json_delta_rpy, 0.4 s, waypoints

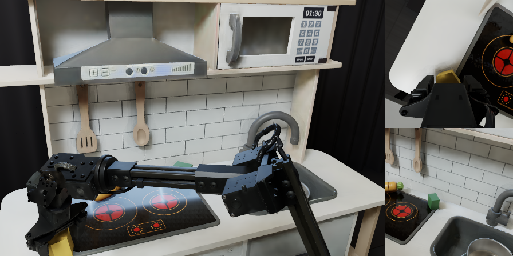R 313 312 93, 32 4 -95, 40 -91 10, 49. Camera -185 331 480, 83 -42 -38, -44 -90 4

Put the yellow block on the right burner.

{"arm": {"position": {"x": 0.2, "y": -0.2, "z": 0.0}, "grip": 0.16}}
